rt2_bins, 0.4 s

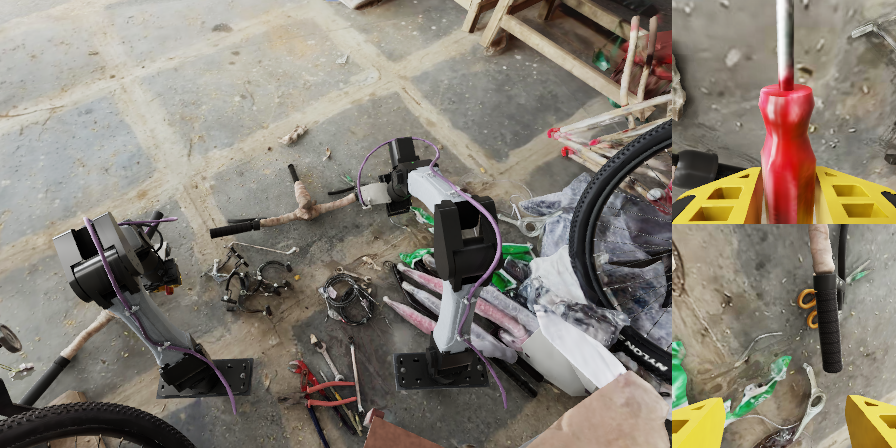R 443 -187 238, 36 14 -92, 90 20 38, 58. L 257 427 115, -4 -3 -100, 29 -96 1, 22. Camera -130 -30 1123, 49 -1 -87, -3 -100 -1

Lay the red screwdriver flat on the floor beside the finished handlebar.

0 128 128 128 128 128 128 95 122 143 90 129 127 136 255
